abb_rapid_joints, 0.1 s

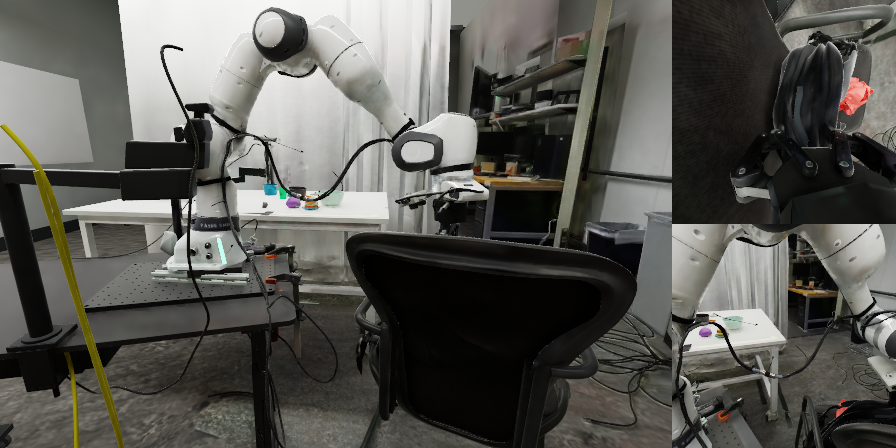R joints -22 31 -6 -110 5 141 12, 556 -291 54, 0 1 -100, 68 73 0, 65. Camera 159 -926 330, 19 95 -24, 98 -20 0
MoveAbsJ [-21.8,30.9,-6.2,-110.1,5.2,140.9,11.8], vmax, fine, tool0;
g_MoveTo 65.0;

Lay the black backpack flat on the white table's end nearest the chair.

g_MoveTo 24.3;
